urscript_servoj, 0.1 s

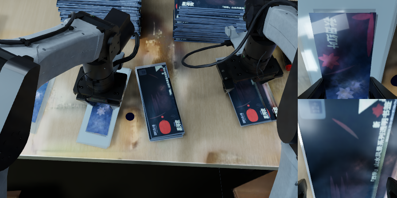R joints -2 125 93 -58 4 -18, 411 -258 25, 0 -8 -100, 27 -96 7, 88. L joints -24 119 83 -56 0 -16, 341 75 25, -3 0 -100, -14 -99 0, 47. Camera -1 -7 714, 46 -3 -89, 3 -100 5
servoj([-0.0342, 2.1816, 1.6205, -1.0101, 0.0755, -0.3102]) # right
rq_move(26) # right
servoj([-0.4236, 2.0691, 1.4471, -0.9733, 0.0041, -0.2811]) # left
rq_move(132) # left

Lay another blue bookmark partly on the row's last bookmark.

servoj([-0.0101, 2.1302, 1.7097, -1.1432, 0.0752, -0.2849]) # right
rq_move(24) # right
servoj([-0.3949, 2.0243, 1.4915, -1.0578, -0.0056, -0.2516]) # left
rq_move(148) # left
